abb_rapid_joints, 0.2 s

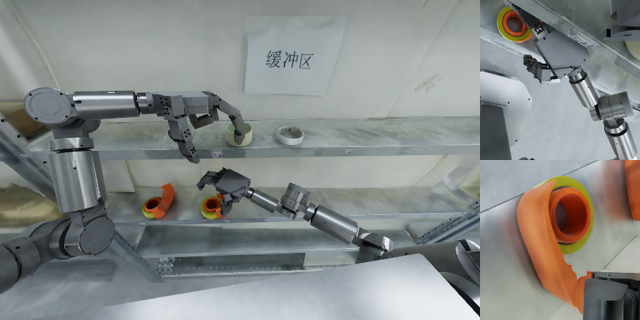R joints -73 95 -138 76 148 -8 37, 484 24 130, 7 36 -93, -91 -37 -21, 121, tips -60 -29 152, -101 -167 146, -76 -186 143, -6 -90 63. L joints -142 -103 -93 92 -63 -89 -153, 388 15 462, -38 -13 -91, 63 -76 -16, 104, tips -59 58 143, -83 173 130, -62 200 127, -11 105 32. Torso joints 194. Base. Head -8 40. Camera 53 -7 693, 76 -11 -64, -14 -99 1
T_ROB_R: MoveAbsJ [-73.5,94.9,-138.1,76.2,147.9,-8.4,37.1], vmax, fine, tool0;
T_ROB_R: g_MoveTo 120.8;
T_ROB_R: Set_thumb [-59.6,-29.1,151.6];
T_ROB_R: Set_index [-100.8,-166.7,146.4];
T_ROB_R: Set_middle [-75.9,-186.4,143.1];
T_ROB_R: Set_ring [-5.7,-89.9,63.3];
T_ROB_L: MoveAbsJ [-142.2,-102.9,-92.7,92.1,-62.8,-88.8,-153.1], vmax, fine, tool0;
T_ROB_L: g_MoveTo 103.6;
T_ROB_L: Set_thumb [-59.3,57.9,143.1];
T_ROB_L: Set_index [-83.4,173.0,130.0];
T_ROB_L: Set_middle [-62.2,200.2,126.9];
T_ROB_L: Set_ring [-11.2,104.8,32.0];
Set_torso [193.7];
Set_base [0.0,0.0,0.0];
Set_head [-7.9,40.0];

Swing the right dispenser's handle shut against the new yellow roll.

Stop;
